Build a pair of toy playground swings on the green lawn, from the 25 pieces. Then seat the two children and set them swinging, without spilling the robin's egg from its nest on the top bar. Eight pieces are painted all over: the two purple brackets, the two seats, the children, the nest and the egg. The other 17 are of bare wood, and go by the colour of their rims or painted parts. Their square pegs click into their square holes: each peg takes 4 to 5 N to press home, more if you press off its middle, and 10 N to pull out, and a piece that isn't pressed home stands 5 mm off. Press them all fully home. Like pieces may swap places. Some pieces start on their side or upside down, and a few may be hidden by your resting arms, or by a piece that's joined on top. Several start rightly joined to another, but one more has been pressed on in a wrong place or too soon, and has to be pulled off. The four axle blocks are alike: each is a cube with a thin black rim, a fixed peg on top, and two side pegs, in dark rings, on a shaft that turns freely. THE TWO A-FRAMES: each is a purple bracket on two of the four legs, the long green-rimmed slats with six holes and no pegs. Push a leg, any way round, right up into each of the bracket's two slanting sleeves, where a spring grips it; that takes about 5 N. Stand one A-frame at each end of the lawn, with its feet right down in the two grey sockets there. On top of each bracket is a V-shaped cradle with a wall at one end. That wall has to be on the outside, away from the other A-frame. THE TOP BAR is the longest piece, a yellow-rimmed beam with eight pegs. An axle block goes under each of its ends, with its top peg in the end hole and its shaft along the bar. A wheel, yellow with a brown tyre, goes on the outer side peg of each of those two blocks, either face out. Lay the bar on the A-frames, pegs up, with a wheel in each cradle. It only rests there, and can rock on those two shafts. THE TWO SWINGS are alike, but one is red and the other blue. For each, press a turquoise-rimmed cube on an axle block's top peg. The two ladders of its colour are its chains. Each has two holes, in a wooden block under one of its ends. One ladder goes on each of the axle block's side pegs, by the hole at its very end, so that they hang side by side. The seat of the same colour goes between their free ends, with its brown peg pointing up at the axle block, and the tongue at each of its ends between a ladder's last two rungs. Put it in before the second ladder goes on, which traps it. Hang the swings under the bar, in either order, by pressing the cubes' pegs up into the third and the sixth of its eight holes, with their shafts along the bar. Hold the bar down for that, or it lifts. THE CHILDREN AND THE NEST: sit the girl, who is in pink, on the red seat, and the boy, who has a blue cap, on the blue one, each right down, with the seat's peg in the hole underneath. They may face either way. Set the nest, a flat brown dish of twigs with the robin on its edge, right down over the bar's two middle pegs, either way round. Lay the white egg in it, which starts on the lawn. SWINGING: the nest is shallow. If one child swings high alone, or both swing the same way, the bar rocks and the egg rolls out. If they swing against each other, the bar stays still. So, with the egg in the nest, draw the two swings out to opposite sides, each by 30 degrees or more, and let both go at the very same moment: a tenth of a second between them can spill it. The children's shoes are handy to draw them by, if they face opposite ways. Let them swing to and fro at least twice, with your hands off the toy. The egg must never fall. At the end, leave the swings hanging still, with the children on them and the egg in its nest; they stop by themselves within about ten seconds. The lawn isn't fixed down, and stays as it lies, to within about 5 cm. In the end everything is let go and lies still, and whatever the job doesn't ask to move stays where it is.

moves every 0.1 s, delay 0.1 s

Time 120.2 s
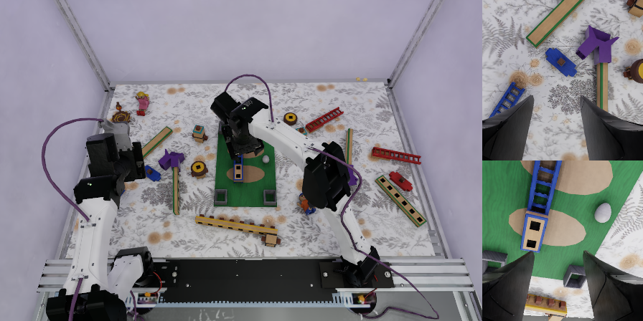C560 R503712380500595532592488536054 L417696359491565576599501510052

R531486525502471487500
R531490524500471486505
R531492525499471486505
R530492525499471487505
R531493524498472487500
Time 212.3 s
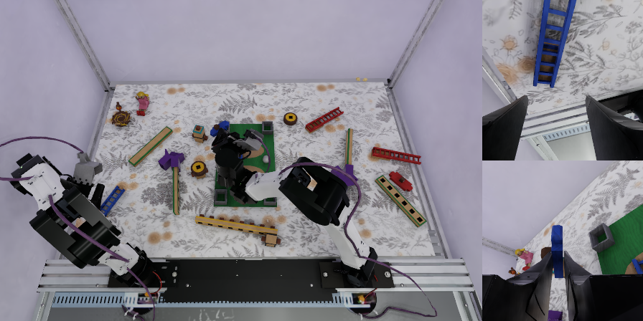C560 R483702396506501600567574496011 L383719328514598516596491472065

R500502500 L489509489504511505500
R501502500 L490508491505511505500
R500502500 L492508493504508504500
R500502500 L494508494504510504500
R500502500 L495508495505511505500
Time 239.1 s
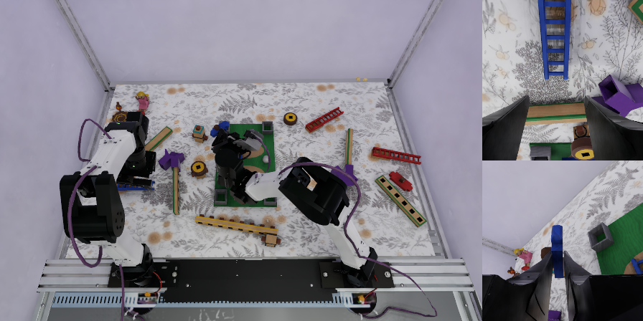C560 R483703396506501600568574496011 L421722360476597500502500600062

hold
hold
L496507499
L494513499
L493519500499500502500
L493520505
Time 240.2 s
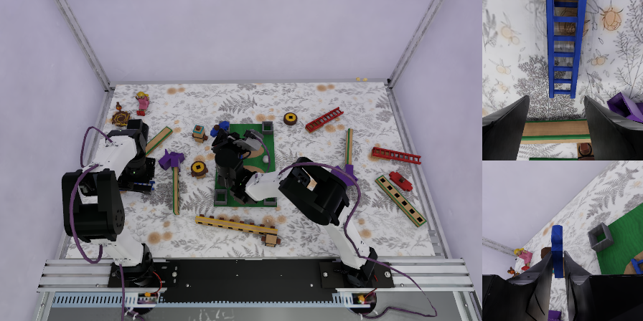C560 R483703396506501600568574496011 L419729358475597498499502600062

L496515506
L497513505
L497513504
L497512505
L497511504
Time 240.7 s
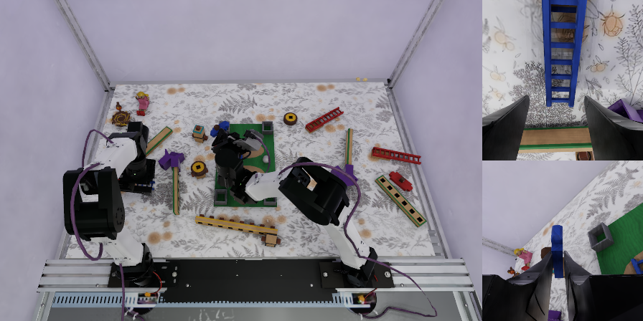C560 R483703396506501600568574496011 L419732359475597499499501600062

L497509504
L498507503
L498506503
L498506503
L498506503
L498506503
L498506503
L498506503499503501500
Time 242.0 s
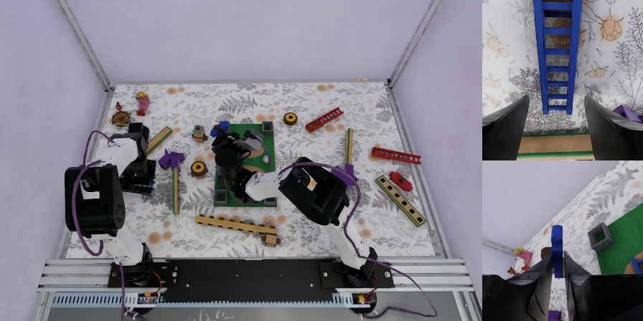C560 R483703396506501600568574496011 L418734360474597499501502600062

hold
hold
hold
hold
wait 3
L500501500500500500460
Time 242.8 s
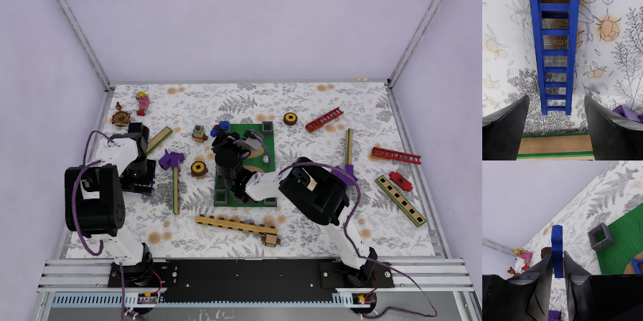C560 R483703396506501600568574496011 L418734360474596499502501600062

L500501500500500500460
L500501500500500500460
L500500500500500500470
L500500500500500500470
L500500500500500500470
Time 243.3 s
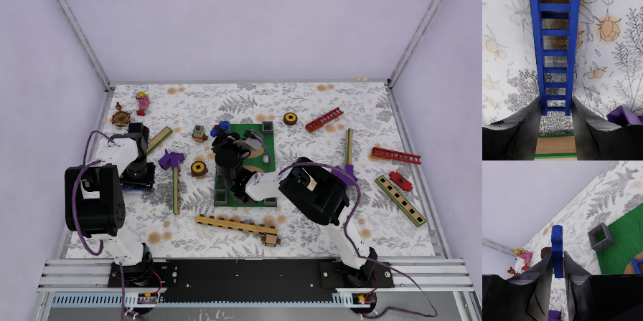C560 R483703396506501600568574496011 L418734360474596499502501600031

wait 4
R500500500500497498490 L500493500
R500500500500493497490 L500486500
R501501500500486493490 L501474500500501500490
R502498501501481491490 L501461500500502500490
R502489502504477491490 L507454503501510500490
R499478501506475492490 L513452504502518500490
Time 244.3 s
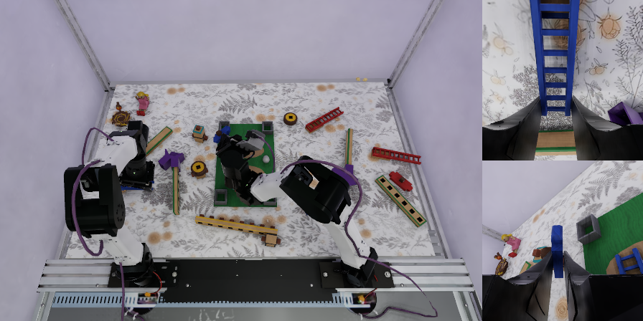C560 R485710397493506600576565501011 L418729360474596498503503600031

R496473500508473493490 L521459502501524499490
R495474498509473493490 L528466501500527499490
R495476498510472492490 L534472502500528499490
R496478497510472492490 L537474503501528499490
R497478496511471492490 L540476505502527498490
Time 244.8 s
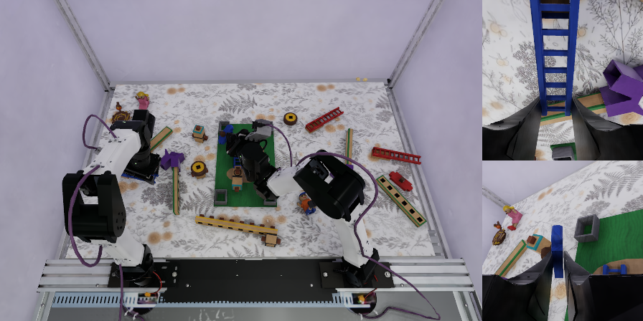C560 R488711399466507594579556525011 L426721361474596505532504595031

R497476496512471493490 L542477506502527498490
R497474495514471494490 L544478507502526497490
R496474494515471494490 L546480507502527497490
R497475492516471494490 L547484507501526497490
R497475492517471494490 L548488506500527496490
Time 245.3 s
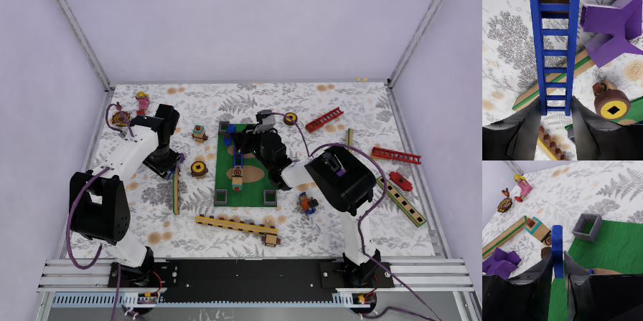C560 R490712400440508580573546550011 L441716363476596515561503579031

R498476492517470494490 L549489506500526496490
R498478492518470495490 L549489506500527496490
R497478494518471495490 L550487507501527496490
R496480495519471496490 L550487507501527496490
R496485496519471496490 L549487507501527495490
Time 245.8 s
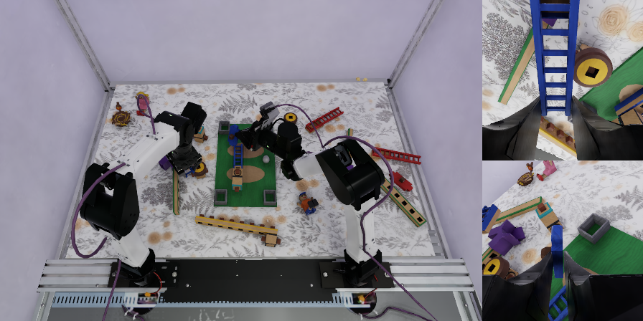C560 R493708400419504559556534575011 L456715365482596520583505555031

R498493495518471495490 L547488506500527495490
R500496495518471495490 L545488506500527495490
R500496495518471496490 L544487505500527495490
R500497494518472496490 L540487504501528495490
R500501493517472496490 L537486503501528495490
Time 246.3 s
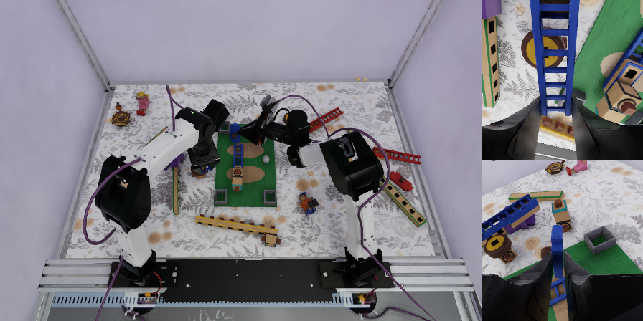C560 R494708401405501532531518593011 L470714367489597523596505527031

R500505492516472497490 L529487502500525495490
R500508493515472497490 L524488502500522495490
R500511493512478498490 L519489501500516495490
R501512493508485499490 L516490500501511495490
R500510494506490499490 L516490501501507495490
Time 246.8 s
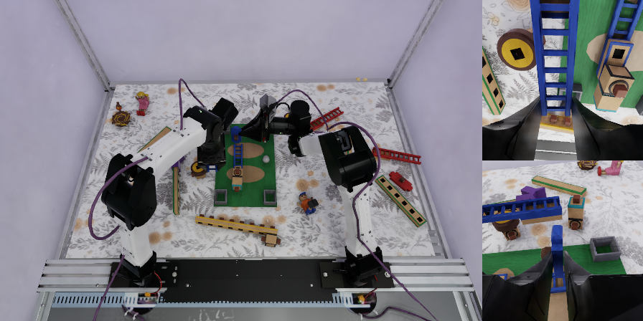C560 R494712399400500505505505600011 L473714366493597523600505505031

R499508497505493500490 L516489501502504495490
R499505501506496501490 L516489501502503495490
R500505502505497501490 L516489501502503494490
R500505503505498501490 L515489502502503494490
R500501503505499501490 L515489502502502494490
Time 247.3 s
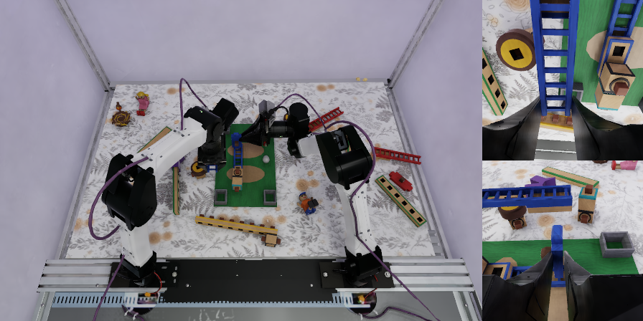C560 R494716398400501500500505600011 L473714366494597523600506503031

R500498504505499501490 L515490502502502494490
R500496504505499501490 L515489502502502494490
R500496504505499501490 L515489502502502494490
R500496504504500501490 L515489502502502494490
R500496505504500501490 L515489502502502494490
R500496505504500501490 L515489502502502494490
R500496505504500501490 L514490502502502495490
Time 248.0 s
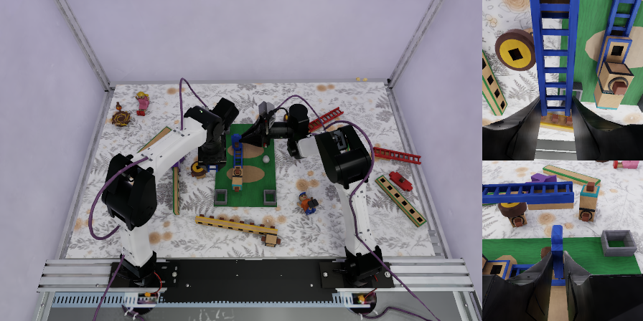C560 R494717397400501499499504600011 L474713367495597523600504503031

R500496505504500501490 L510493501501502496490
R500496504504500501490 L506496500
R500496505504500501490 L502498500
R500496505504500501490 L502498500
R500496504504500501490
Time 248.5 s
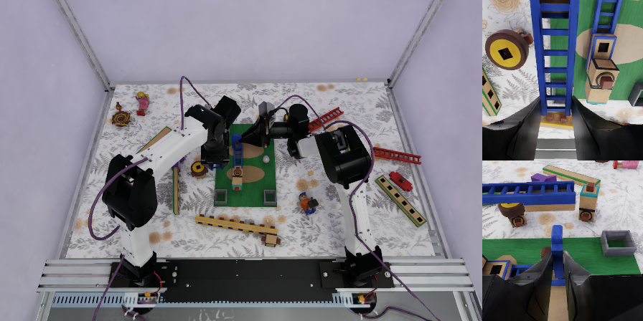C560 R494716397400501499499504600011 L477712367498597524600501501031

R500496504504500501490
R500496505504500501490 L501498501
R500497504504500501490
R500497504503500501490
R500497504503500501490
R500497504503500501490
R500497504503500501490
R500497504
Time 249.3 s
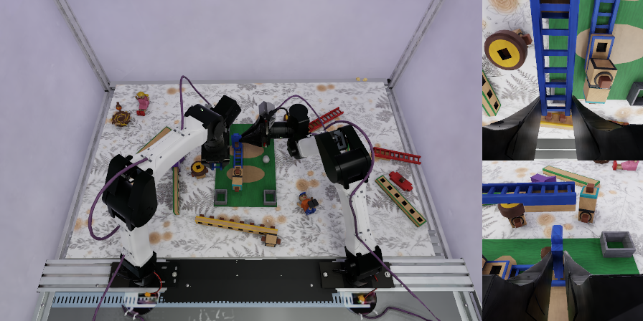C560 R494716398400500499499503600011 L477711367499597524600501501031

R500498504
R500498504
R500498504
R500498504
R500498504
R500498504
R500498503
R500498502
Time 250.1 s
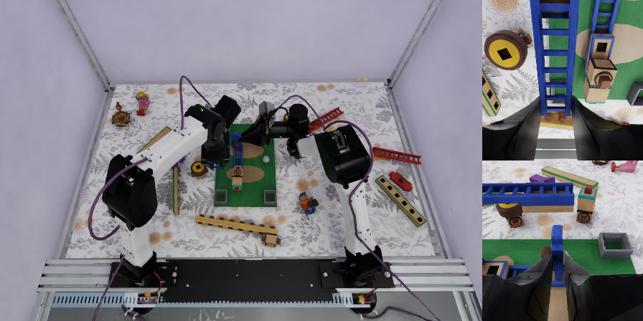C560 R494716398400500499499501600011 L477711367499597524600501501031

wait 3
R501500501
R502501501
R503503500501501500490
R504504499
R503504498
R503506497500502500490
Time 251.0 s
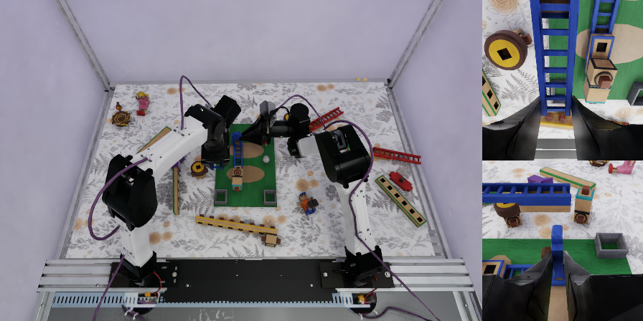C560 R495716399400499500500499600011 L477711367499597524600501501031

R502506497
R502507496
R502507496
R502507496
R502508496
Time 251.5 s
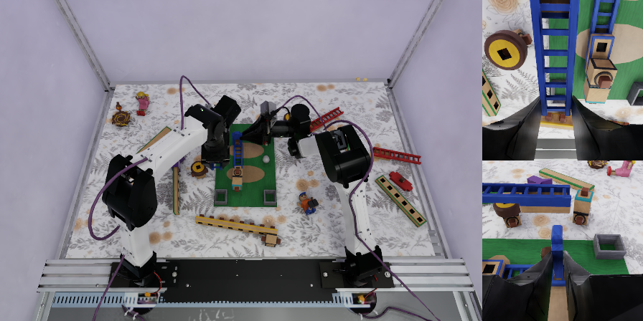C560 R495715399400499500500498600011 L477711367499597524600501501031

R502508497
R501506498
R501504499
R501504499
R501504499
R501504499
R501504499
R501503499
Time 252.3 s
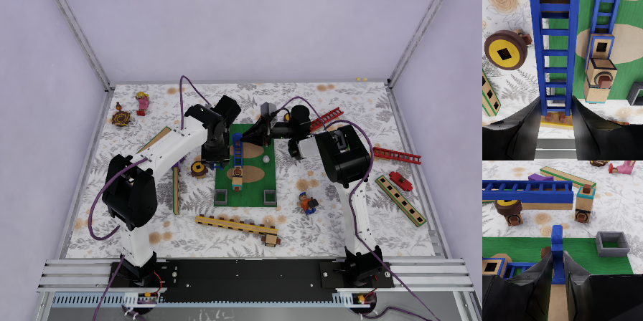C560 R495717398400499500500499600011 L477711367499597524600501501031

R500502500
hold
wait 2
R498499500
R496499499501500500490
R496499498
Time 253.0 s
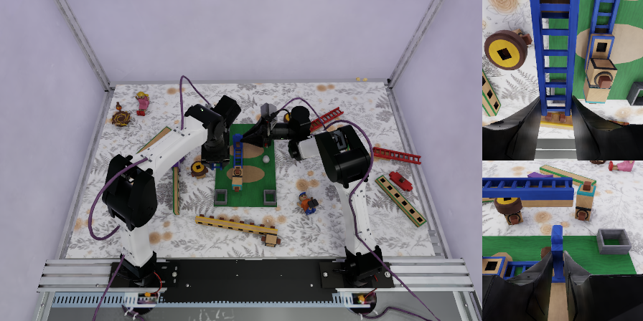C560 R495717398400500501501500600011 L477711367499597524600501501031

R496499498
R497499498
R497499498
R497499498
R497499497
R497500497
R497499498
R498499499
R498499499
R498499499
R498499499
R498499499
R498499499
R498499499
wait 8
R499501499
R499503500
R500505500
R500507500
R500508500
R500510500
R500510500
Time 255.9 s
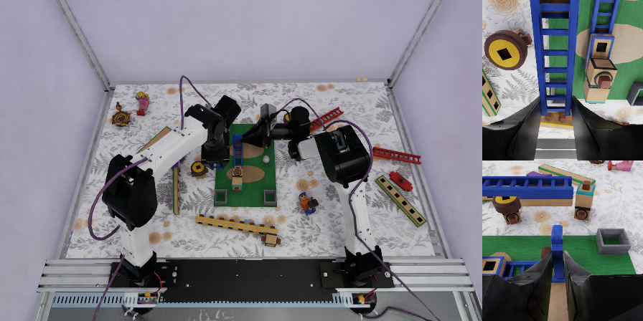C560 R495718398400500501501500600011 L477711367499597524600501501031

R500510501
R500508500
R500507500
R500506500
R500505500
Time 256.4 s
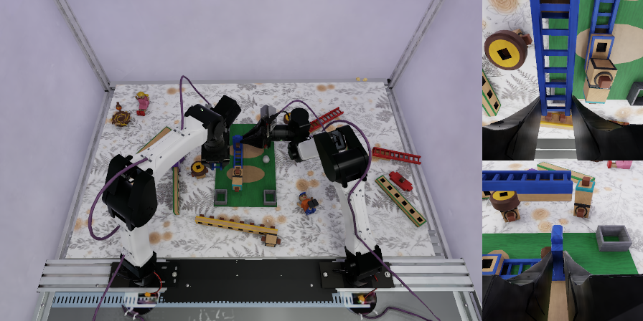C560 R495719399400500502502499600011 L477711367499597524600501501031

R500505500
R500505500
R500505500
R500504500
R500504499
R500504500
